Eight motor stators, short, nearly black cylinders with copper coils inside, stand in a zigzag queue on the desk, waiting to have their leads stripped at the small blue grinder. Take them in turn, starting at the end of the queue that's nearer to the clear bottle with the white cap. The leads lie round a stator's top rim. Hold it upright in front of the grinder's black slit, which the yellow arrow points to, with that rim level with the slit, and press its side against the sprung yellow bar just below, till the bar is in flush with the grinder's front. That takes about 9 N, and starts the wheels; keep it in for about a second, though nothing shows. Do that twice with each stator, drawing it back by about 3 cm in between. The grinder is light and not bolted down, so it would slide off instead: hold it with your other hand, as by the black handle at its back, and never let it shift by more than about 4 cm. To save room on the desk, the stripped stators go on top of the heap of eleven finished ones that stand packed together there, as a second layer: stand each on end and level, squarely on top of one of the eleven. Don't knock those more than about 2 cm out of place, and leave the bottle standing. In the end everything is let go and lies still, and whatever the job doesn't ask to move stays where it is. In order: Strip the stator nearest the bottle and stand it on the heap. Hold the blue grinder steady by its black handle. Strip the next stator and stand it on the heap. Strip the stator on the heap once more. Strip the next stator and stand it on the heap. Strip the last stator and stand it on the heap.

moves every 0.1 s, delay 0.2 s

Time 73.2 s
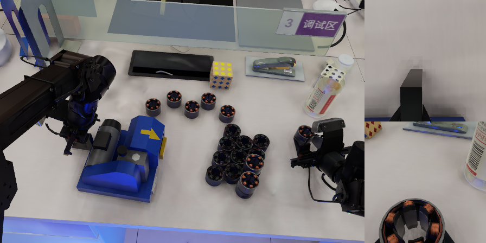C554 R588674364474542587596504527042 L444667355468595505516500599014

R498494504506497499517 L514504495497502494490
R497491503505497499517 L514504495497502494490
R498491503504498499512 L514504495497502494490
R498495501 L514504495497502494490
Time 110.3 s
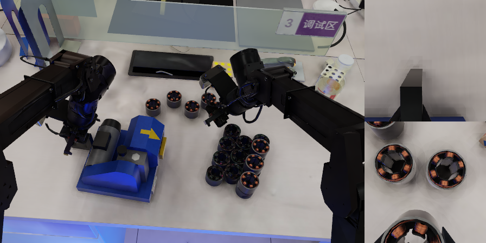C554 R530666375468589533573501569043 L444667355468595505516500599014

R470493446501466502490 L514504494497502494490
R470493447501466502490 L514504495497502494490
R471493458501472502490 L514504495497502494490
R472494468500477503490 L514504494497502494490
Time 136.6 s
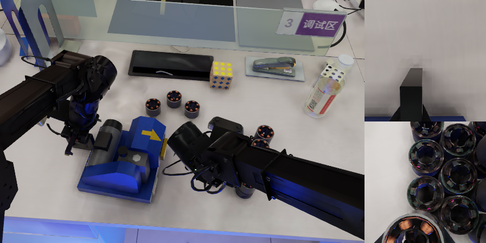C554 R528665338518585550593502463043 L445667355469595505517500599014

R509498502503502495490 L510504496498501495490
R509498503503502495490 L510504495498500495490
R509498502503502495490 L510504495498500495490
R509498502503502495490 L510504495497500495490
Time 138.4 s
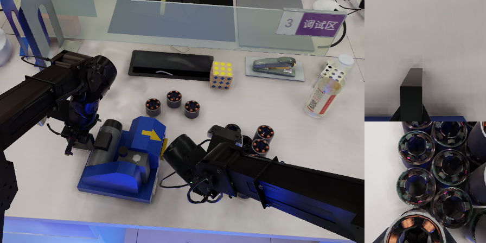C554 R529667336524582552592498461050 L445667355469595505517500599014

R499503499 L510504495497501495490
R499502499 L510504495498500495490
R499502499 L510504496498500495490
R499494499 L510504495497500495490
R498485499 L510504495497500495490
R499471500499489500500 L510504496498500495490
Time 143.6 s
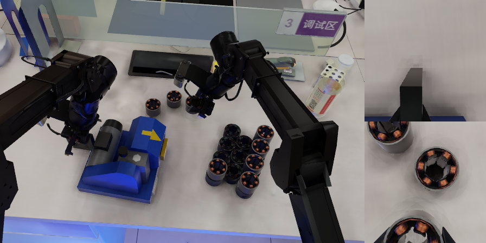C554 R516670383455589512530503595044 L445667355469595505517500599014

R488483447505492504490 L510504496498500495490
R489484445505492504490 L510504496498500495490
R489486446504492504490 L510504496498500495490
R486488458504493503490 L510503495498500495490
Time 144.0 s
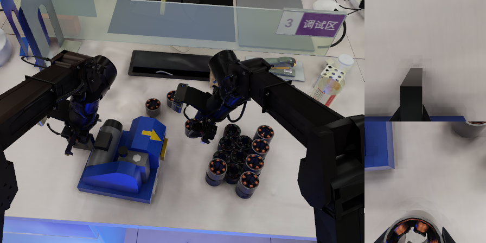C554 R515668362455589506522505597044 L445667355469595505517500599014

R483490469503495503490 L510503495498500495490
R482492486503497503490 L510504495498500495490
R483494497 L510504495497500495490
R489495503 L510504495497500495490
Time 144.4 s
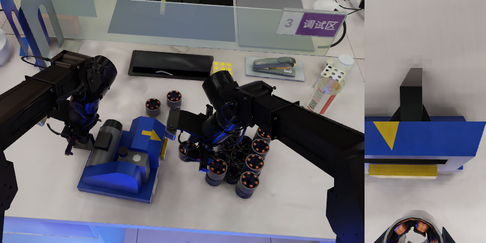C554 R511665345453588504514503599044 L445667355469595505517500599014

R495495504 L510504495498500495490
R498497503 L510504496498500495490
R498497503 L510504495498500495490
R498497503 L509503495497500495490
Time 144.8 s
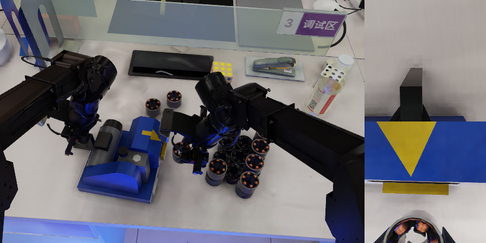C554 R508664344453588504513502599044 L445667355469595505517500599014

R498497503 L510503495497500495490
R498498502 L510504496498500495490
R498498501 L510504496498500495490
R498499501 L509504496498500495490
L509503495498500495490
L510504495498500495490
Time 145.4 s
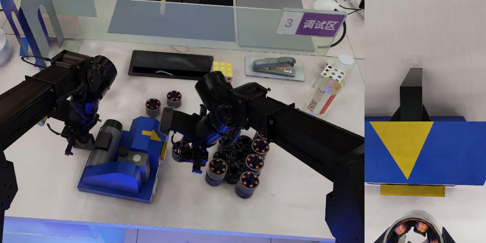C554 R508664345452588505513501599044 L445667355469595505517500599014

L510504495497500495490
L509504495497500495490
R495498499500501500490 L509503496498500495490
R491497499 L510503496498500495490
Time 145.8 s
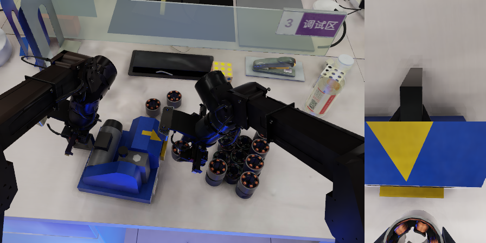C554 R507664345452588505513501599044 L445667355469595505517500599014

R483497501500501501490 L510504496498500495490
R478499503501501502490 L509504495497500495490
R478500504501500503490 L509503495497500495490
R472500505503499505490 L510504495498500495490
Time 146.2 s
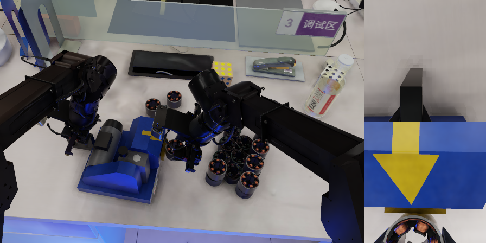C554 R504662345451587505515502599044 L445667355469595505517500599014

R474499505504498505490 L510504496498500495490
R474498505505497506490 L510504496498500495490
R474498505505497507490 L510504495497501495490
R475498504505497507490 L511504496497501495490
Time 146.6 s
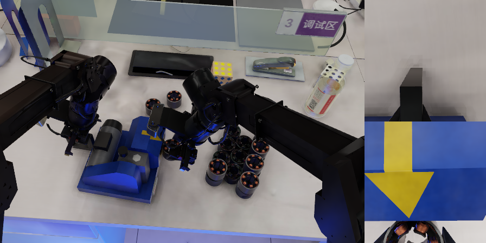C554 R502663345452588505517504598044 L445667355469595505517500599014

R475498504505496507490 L511504496498501495490
R475498505505496507490 L511503496498501495490
R475498505505496507490 L511504496498501495490
R475497504506496507490 L511504496498501495490
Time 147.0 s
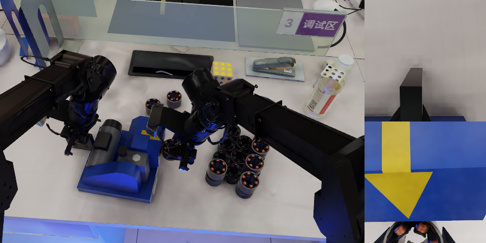C554 R502663345453588505518504598044 L445667355469595505516500599014

R475497504506496508490 L511503496498501495490
R475498504506496508490 L511503496498501495490
R475497504506496507490 L511504496498501495490
R475497504505496507490 L511504496498501495490
R475498504505496507490 L511503496498501495490
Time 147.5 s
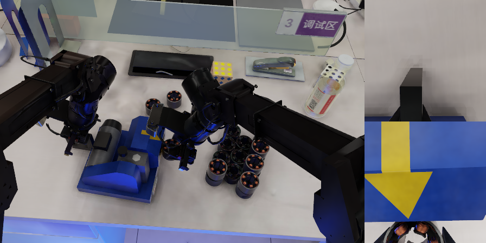C554 R502663346453588505518504598044 L445667355469595505516500599014

R475498504505496507490 L511503496498501495490
R484498503505496506490 L511504496498501495490
R492498502504497504490 L511504496498501495490
R502499500504497502490 L511504496498501495490
R511499498503497500490 L511504496498501495490
R516499498503497501490 L511504496498501495490
R524498495 L511503496498501495490
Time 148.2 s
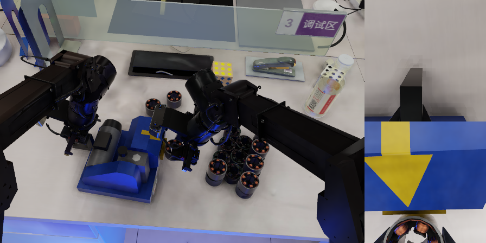C554 R504663345453588505517503598044 L445667355469595505516500599014

R522497498 L511503496498501495490
R514497498 L511504496498501495490
R501497498 L511504496498501495490
R493496499 L511504496498501495490
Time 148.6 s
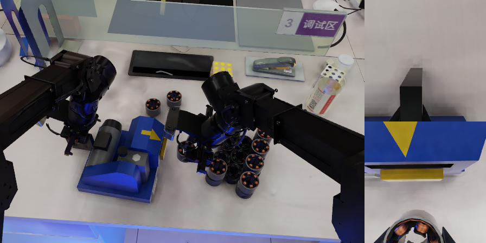C554 R511663345452588506516502599044 L445667355469595505516500599014

R484496501 L511503496498501495490
R478499502 L511503496498501495490
R477502502499500500490 L511504496498501495490
R478501503500501501490 L511504496498501495490
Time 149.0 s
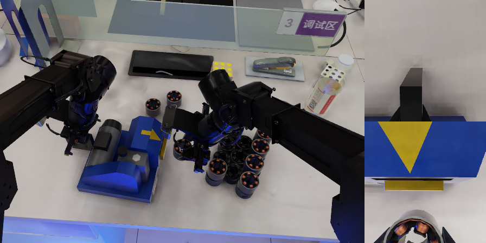C554 R507662345451587506514501599044 L445667355469595505516500599014

R480500504501500502490 L511503496498501495490
R473499505503499505490 L511504496498501495490
R475499505504498506490 L511504496498501495490
R475499505504498506490 L511504496498501495490
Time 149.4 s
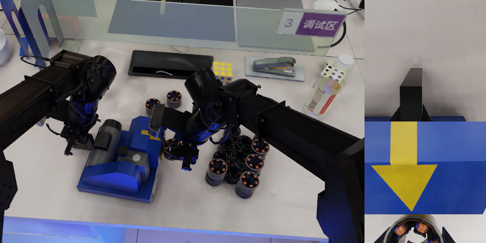C554 R502662345452587505516504599044 L445667355469595505516500599014

R476499505505497506490 L511503496498501495490
R476498505505496506490 L511503496498501495490
R476498505506496507490 L511504496498501495490
R476498505506496507490 L511504496498501495490
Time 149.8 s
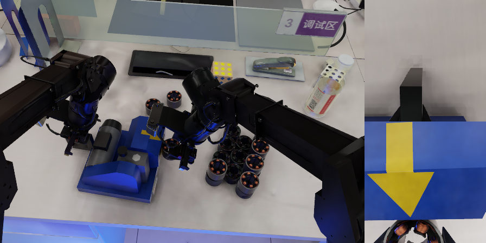C554 R502662345452588504518505598044 L445667355469595505516500599014

R476498505506496507490 L511503496498501495490
R476498505506496507490 L511503496498501495490
R476498505506496507490 L511504496498501495490
R476498505506496507490 L511504496498501495490
R476498505506496507490 L511504496498501495490
R476498505506496507490 L511503496498501495490
R476498505506496507490 L511504496498501495490
R476498505506496507490 L511504496498501495490
R484500504505497505490 L511503496498501495490
R492501503505497503490 L511503496498501495490
R502500501504497502490 L511504496498501495490
R513499499503498500490 L511504496498501495490
R516499499503498501490 L511503496498501495490
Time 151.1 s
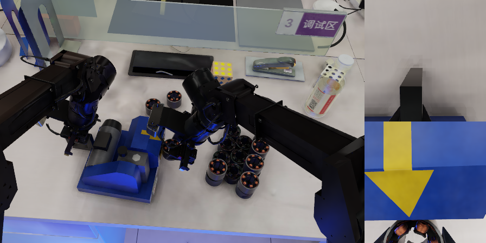C554 R503663345453588505518504598044 L445667355469595505516500599014

R520499497502499500490 L511503496498501495490
R521498501501514500490 L511504496498501495490
R519498503501527500490 L511504496498501495490
R518497507501535499490 L511504496498501495490
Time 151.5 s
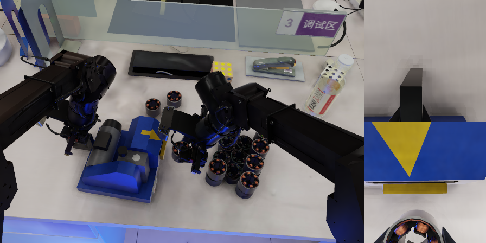C554 R509664344452588506519503598044 L445667355469595505516500599014

R518497510502537499490 L511503496498501495490
R519498510502538499490 L511504496498501495490
R520498510502539499490 L511504496498501495490
R520497510502539499490 L511504496498501495490
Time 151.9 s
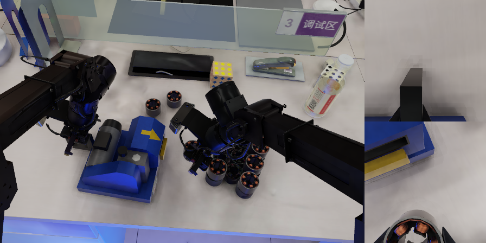C554 R515663345459588525556502583044 L445667355469595505516500599014

R521497510502539499490 L511504496498501495490
R522497509502539499490 L511504496498501495490
R523497509502540499490 L511504496498501495490
R524497508502540498490 L511503496498501495490
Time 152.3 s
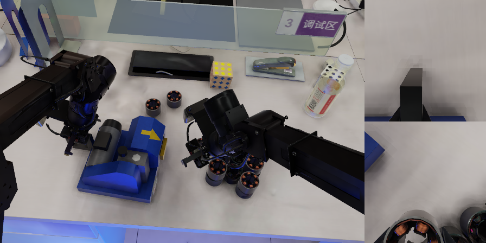C554 R521663348476588540587502549044 L445667355469595505516500599014

R525498507501540498490 L511504496498501495490
R524499506502539497490 L511504496498501495490
R524501504501539497490 L511503496498501495490
R521502500501535496490 L511504496498501495490
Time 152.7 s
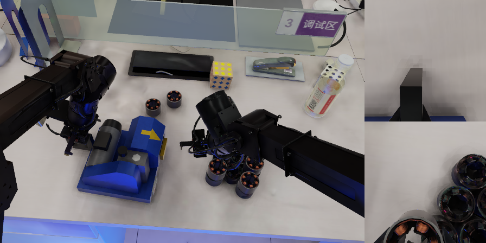C554 R527663350497588547600502504044 L445667355469595505516500599014

R519503497502531496490 L511504496498501495490
R513505491502519496490 L511503496498501495490
R508506489502509495490 L511503496498501495490
R507502493502503495490 L511504496498501495490
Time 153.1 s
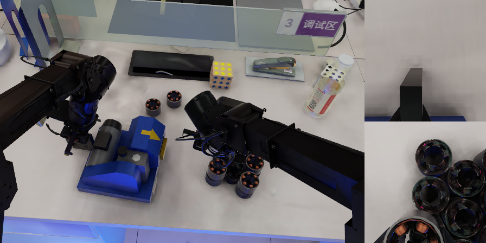C554 R532664349515589543594501466044 L445667355469595505516500599014

R508498499503502495490 L511504496498501495490
R509495503503502496490 L511504496498501495490
R509495503504502496490 L511503496498501495490
R508495503503502496490 L511503496498501495490
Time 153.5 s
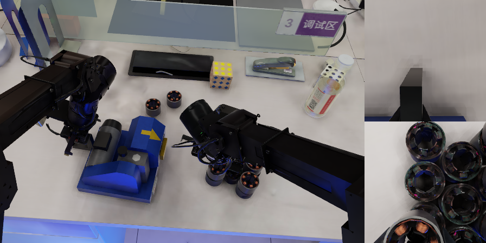C554 R531667346517589542593500462044 L445667355469595505516500599014

R508495503503502495490 L511504496498501495490
R507496502502501496490 L511504496498501495490
R505498501 L511503496498501495490
R502499500 L511504496498501495490
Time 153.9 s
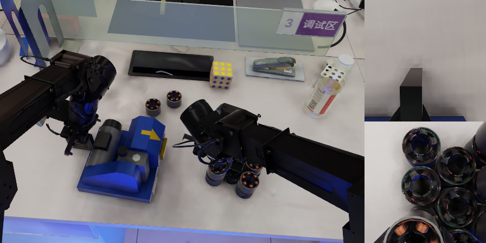C554 R533666347519588543592499461044 L445667355469595505516500599014

L511504496498501495490
L511503496498501495490
L511503496498501495490
L511504496498501495490
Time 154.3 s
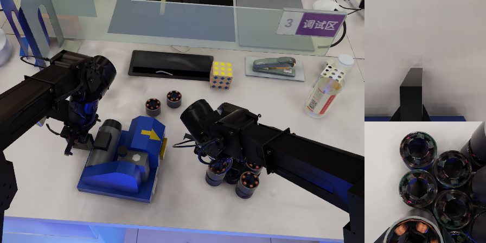C554 R533665347520587544592498461044 L445667355469595505516500599014

R500502499 L511504496498501495490
R499504498 L511504496498501495490
R498505498 L511503496498501495490
R498505499 L511503496498501495490
R498503500501500501514 L511504496498501495490
R499502501501500501514 L511504496498501495490
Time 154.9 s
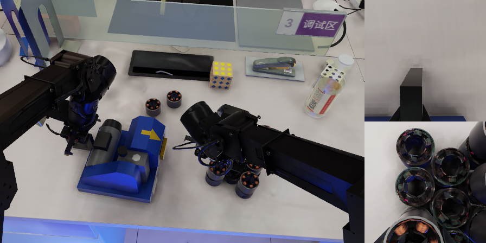C554 R534666346521588543592497461044 L445667355469595505516500599014

R498502501500500501510 L511503496498501495490
R498503499 L511504496498501495490
R498503498 L511504496498501495490
R498503498 L511503496498501495490
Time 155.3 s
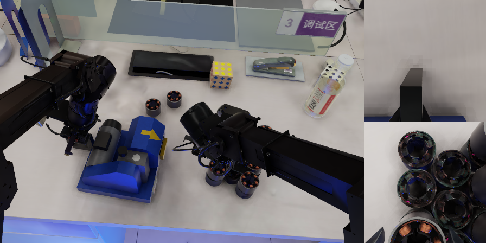C554 R533666347521587545592498461056 L445667355469595505516500599014

R499496499 L511504496498501495490
R499489499 L511504496498501495490
R498475499500493501500 L511503496498501495490
R498465499500487501500 L511504496498501495490
R494470507501481501500 L511504496498501495490
R491482514500478500500 L511503496498501495490
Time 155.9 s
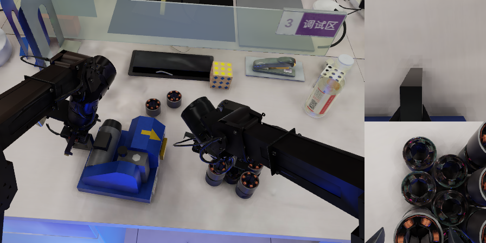C554 R533660347518587546594499465056 L445667355469595505516500599014

R482497527500473500500 L511503496498501495490
R474503539501470501500 L511504496498501495490
R470509546502467501500 L511504496498501495490
R468509548502465501500 L511504496498501495490
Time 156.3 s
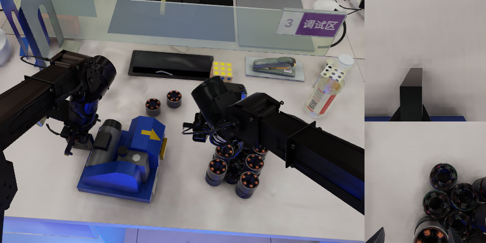C554 R529654354504586550600500492056 L445667355469595505516500599014

R467507549503464501500 L511503496498501495490
R467507548503464501500 L511504496498501495490
R468508546503464501500 L511504496498501495490
R469509544502464501500 L511503496498501495490
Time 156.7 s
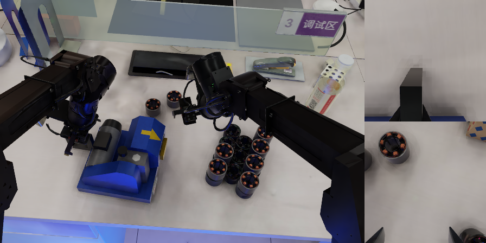C554 R520657371486586549596501527056 L445667355469595505516500599014

R475513533501468501500 L511504496498501495490
R480517522500471501500 L511504496498501495490
R487517509499478501500 L511503496498501495490
R492517499499484501500 L511504496498501495490
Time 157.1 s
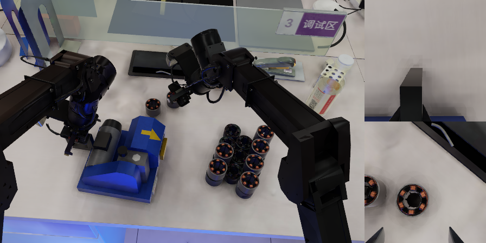C554 R509661391464584541575500566056 L445667355469595505516500599014

R495508497500490501500 L511504496498501495490
R495501499500495502500 L511504496498501495490
R495500499500497503500 L511504496498501495490
R496500498499498502500 L511503496498501495490
